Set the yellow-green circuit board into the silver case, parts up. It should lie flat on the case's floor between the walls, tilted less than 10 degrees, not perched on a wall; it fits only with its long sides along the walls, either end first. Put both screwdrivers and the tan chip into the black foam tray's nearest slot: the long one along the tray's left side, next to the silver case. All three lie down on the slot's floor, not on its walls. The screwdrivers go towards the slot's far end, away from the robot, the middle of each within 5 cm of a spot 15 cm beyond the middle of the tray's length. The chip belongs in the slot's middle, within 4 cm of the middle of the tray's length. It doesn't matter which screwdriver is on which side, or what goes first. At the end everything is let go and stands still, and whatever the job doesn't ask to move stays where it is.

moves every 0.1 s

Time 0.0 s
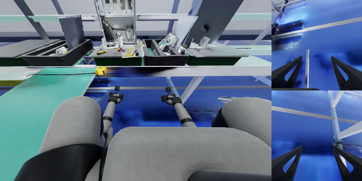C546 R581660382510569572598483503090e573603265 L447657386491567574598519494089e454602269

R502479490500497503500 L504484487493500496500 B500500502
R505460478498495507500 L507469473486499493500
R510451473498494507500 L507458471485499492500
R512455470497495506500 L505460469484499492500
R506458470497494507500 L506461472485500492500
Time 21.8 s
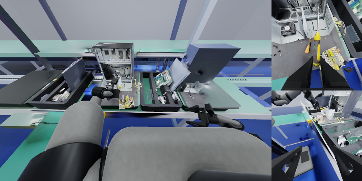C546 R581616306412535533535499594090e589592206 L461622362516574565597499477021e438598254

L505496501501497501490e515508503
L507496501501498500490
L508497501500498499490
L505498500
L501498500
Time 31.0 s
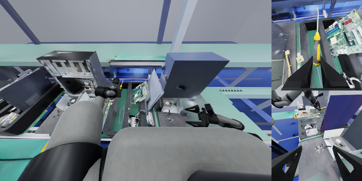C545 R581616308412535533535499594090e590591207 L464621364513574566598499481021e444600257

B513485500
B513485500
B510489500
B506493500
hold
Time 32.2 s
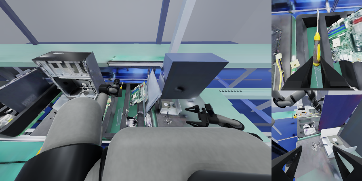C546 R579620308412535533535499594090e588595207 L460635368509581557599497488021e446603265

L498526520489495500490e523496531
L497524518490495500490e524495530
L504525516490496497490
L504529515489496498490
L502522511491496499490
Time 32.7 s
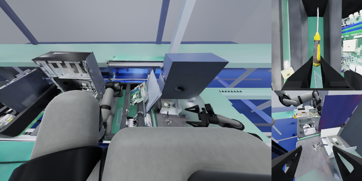C546 R579620308412535533535499594090e588595207 L458650375504592540600496498021e455600279

L505520510494499498490
L504524510495501497490
L503528506495501497490
L503523504496500497490e507490514
L504518504497500497490
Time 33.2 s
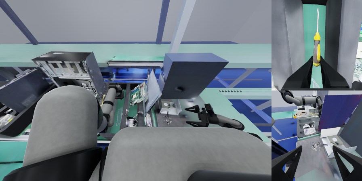C546 R579620308412535533535499594090e588595207 L460664377507595531600493499021e457595287

L505508504
L502506503499500499490
L502508502498501499490
L502508502
L502506503499500498490
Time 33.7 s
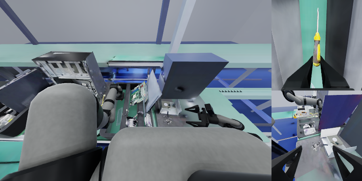C546 R579620308412535533535499594090e588595207 L460668378509596528600491499021e458592291

L503505503499500498490
L503505502
L502505503499501499490
L502505501
L502501502
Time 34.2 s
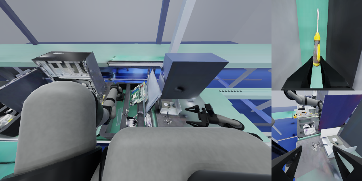C546 R579620308412535533535499594090e588595207 L460672378510596525599490499021e459589294

L502498503
L502498502500500499514
L501499501500500499508
L501499501500500499505
hold
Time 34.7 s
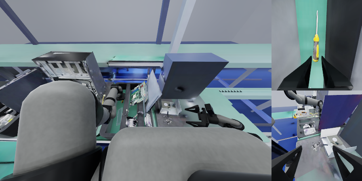C546 R579620308412535533535499594090e588595207 L461672378511596526599489499029e460589294

hold
hold
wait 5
L498477495506500503500
L496455490511499505500
L492448480513499507500e491539447
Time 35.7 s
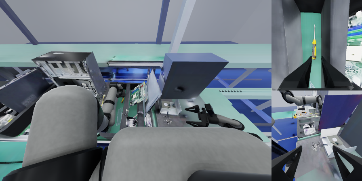C546 R579620308412535533535499594090e588595207 L462657380508592539600493497028e458596285

L487458472511499507500
L484468467506500505500
L481470465502501503500
L477478465499502503500
L479485467498503502500
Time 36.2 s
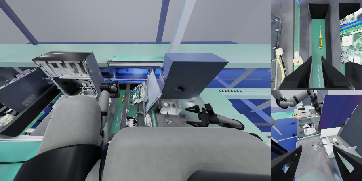C546 R579620308412535533535499594090e588595207 L453640366502588547600499496028e451604268

L481490467497503500500
L481490466497503500506
L481488467498503501506
L482489467497503501500
L487495478497502502500
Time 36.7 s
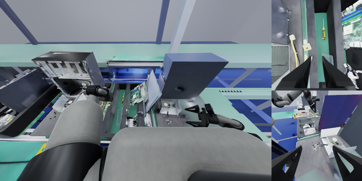C546 R579620308412535533535499594090e588595207 L443634352505589545600498493033e440603257

L487494479498502502500
L486489473498503501500
L480487468497503502500
L480489468497503502505
L480490468497503502505
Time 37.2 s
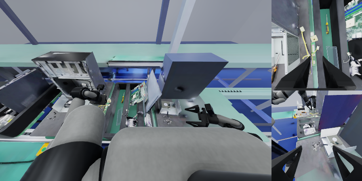C546 R579620308412535533535499594090e588595207 L434628340505589544600499490036e430597246

L482492468496504501500
L481494470496505500500
L478495472497505500500
L479497476498504501500
L478501478498505501500
